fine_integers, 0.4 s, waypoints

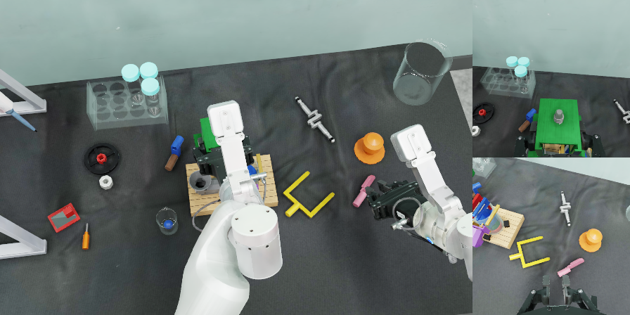R 444 -209 173, 66 26 -71, 37 -93 0, 17. L 540 48 215, 86 13 -49, 15 -99 0, 53. Camera 86 69 1083, 44 -5 -90, -11 -99 0
44431,-20912,17259,-27264,-5278,-11320,1736,54032,4825,21492,-26458,-1993,-15398,5280

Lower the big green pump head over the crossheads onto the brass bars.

44442,-20917,17262,-27264,-5278,-11323,1736,53479,549,19420,-26698,-1232,-15598,1254
